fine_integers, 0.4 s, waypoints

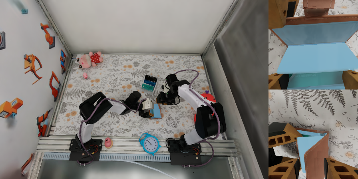R 263 -172 80, -1 37 -93, -2 -93 -37, 31. L 232 -117 27, -1 -88 -48, -100 2 -1, 66. Camera -118 -12 946, 48 2 -87, 2 -100 -1
26255,-17181,7974,-27573,215,218,3085,23172,-11722,2657,15489,-15854,9245,6570

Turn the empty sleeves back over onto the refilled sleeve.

26093,-17678,7937,-27574,202,238,2156,23171,-11723,2662,15486,-15855,9246,6618
